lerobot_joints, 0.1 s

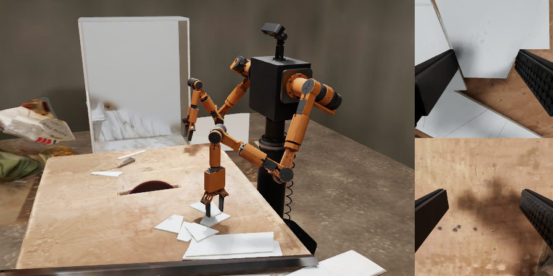R joints 121 -67 -84 -117 30 134 9, 366 -386 93, 23 3 -97, 1 -100 -3, 73. L joints -119 -73 118 -101 -30 118 37, 491 404 62, 0 0 -100, -94 -34 0, 59. Camera 980 1681 882, -32 -88 -34, -94 34 0
{"right_j1.pos": 120.6, "right_j2.pos": -67.5, "right_j3.pos": -84.4, "right_j4.pos": -116.8, "right_j5.pos": 30.2, "right_j6.pos": 133.6, "right_j7.pos": 9.1, "right_grip.pos": 100, "left_j1.pos": -118.7, "left_j2.pos": -73.5, "left_j3.pos": 117.7, "left_j4.pos": -101.0, "left_j5.pos": -30.1, "left_j6.pos": 117.7, "left_j7.pos": 36.6, "left_grip.pos": 81}

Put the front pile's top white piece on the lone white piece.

{"right_j1.pos": 120.6, "right_j2.pos": -67.5, "right_j3.pos": -84.4, "right_j4.pos": -116.8, "right_j5.pos": 30.2, "right_j6.pos": 133.6, "right_j7.pos": 9.1, "right_grip.pos": 100, "left_j1.pos": -119.3, "left_j2.pos": -73.9, "left_j3.pos": 117.5, "left_j4.pos": -99.8, "left_j5.pos": -29.8, "left_j6.pos": 117.4, "left_j7.pos": 34.8, "left_grip.pos": 56}
